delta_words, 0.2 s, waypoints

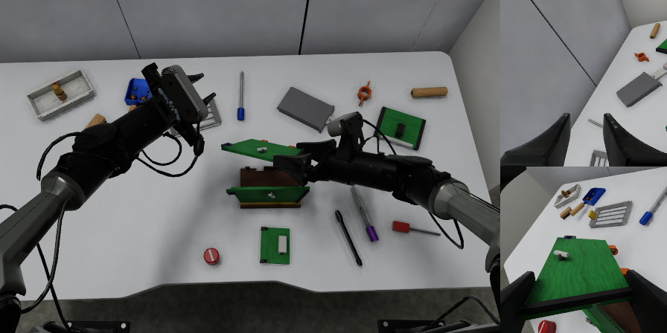R 73 679 319, -84 37 40, 55 60 58, 80. L -88 589 404, 59 38 72, 52 50 -69, 31. Camera 853, -1 92 40, 100 1 0

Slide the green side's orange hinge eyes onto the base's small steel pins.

R right 0 tipaway 0 close 41 L right 20 down 16 near 37 tipaway 6 cw 16 tipleft 11 close 1
